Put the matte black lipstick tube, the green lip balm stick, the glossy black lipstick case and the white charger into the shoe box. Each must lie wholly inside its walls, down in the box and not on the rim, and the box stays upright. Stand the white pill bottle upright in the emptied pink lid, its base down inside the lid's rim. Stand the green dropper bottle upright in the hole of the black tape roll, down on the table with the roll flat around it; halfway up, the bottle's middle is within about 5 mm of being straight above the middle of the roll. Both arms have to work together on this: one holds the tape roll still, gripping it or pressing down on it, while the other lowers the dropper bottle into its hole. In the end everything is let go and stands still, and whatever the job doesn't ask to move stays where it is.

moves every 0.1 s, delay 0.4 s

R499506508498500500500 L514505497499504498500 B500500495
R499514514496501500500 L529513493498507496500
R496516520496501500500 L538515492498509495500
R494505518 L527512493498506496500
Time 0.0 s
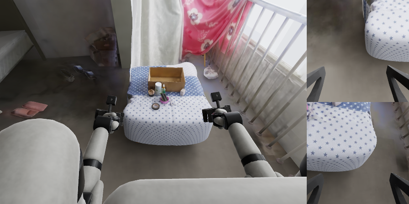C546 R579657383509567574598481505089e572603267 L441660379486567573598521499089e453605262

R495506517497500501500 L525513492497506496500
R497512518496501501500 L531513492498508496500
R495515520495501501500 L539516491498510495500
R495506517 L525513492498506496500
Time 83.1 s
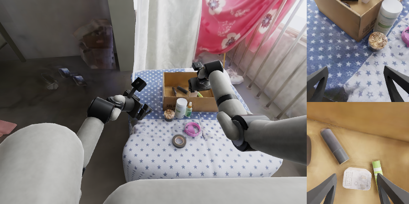C545 R553626411487582556597499524054e560578301 L492619363562561550563500422081e439597256

R500481484506491504500 L512511483500512497500
R501487479506490504500 L514514481499513496500
R499486473508488506500 L516515479501517496500
R501493479505492504500 L511512483500512497500
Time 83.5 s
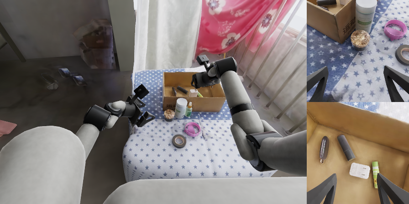C545 R553616404474574562593502536054e570585293 L496623358572557539547500412081e435595253

R504500476505492504500 L510510485500511498500
R498499467508488506500 L514511482501515497500
R501503471505491504500 L511511485500512497500
R501515470503493504500e504517467 L509510487501511498500
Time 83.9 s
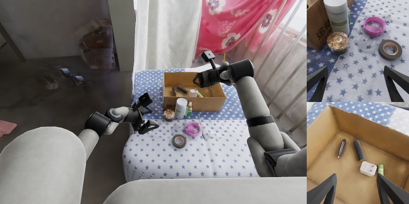C545 R554609397463566565588503548054e578590283 L502627351581553525530499405081e434595253

R497513466506490506500e501519460 L512507487503514497500
R498511468506491505500 L511509487501513498500
R498523468503491505500 L516511488501510498500
R497519472505491505500 L521510491502508498500
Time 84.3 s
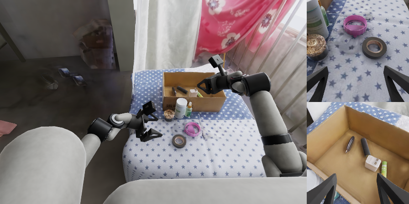C545 R553608387450557565580503559054e583596271 L507631344586549512514499401081e434594253

R499518474505492504500 L522511490500507497500
R498517479503493503500 L516508493500506498500
R495514487502495503500 L508503498501503499500
R494513493502496503500 L504500501
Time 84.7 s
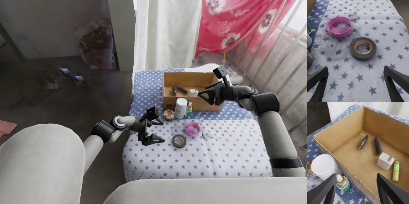C545 R553611376438547563572501569054e584600259 L513635339588547500499501400081e435595255

R493513495501496502500
R494513494500497502500
R493511495500497502500
R494510495501497502500
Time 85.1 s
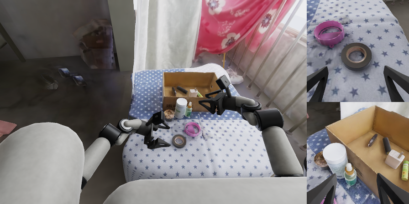C545 R553615371433541562567499574054e583602252 L516637337589545496495501400081e438596256

R493511495501497502500
R494511495500498502500
R495509496
R497505497
